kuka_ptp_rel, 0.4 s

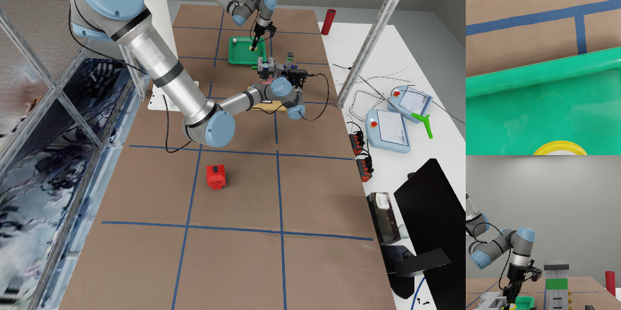R joints 50 -46 68 -145 238 -141, 641 -41 265, -2 100 1, 100 2 0, 47. L joints -51 -106 -93 -90 -133 -32, 463 447 71, -24 2 -97, -17 -99 3, 55. Camera 410 -1103 1005, -3 57 -82, 100 6 1

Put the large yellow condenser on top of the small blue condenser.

R: GRIP(47.6)
L: PTP_REL {A1 -0.05, A2 -9.82, A3 -4.81, A4 14.74, A5 -0.16, A6 -2.47}
L: GRIP(15.6)
